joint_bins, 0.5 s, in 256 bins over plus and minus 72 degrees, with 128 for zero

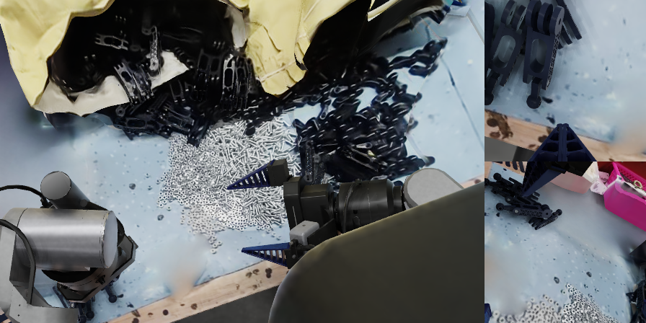R joints -1 -19 17 -82 83 -52 -47, 304 -9 132, 30 90 -30, 84 -10 54, 103. L joints -18 21 -16 -92 22 96 46, 301 211 72, 0 1 -100, 36 -93 -1, 2. Camera 126 56 998, 29 -11 -95, -36 -93 0

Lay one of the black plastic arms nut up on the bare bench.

128 128 128 129 128 127 127 255 128 128 128 128 128 128 128 42
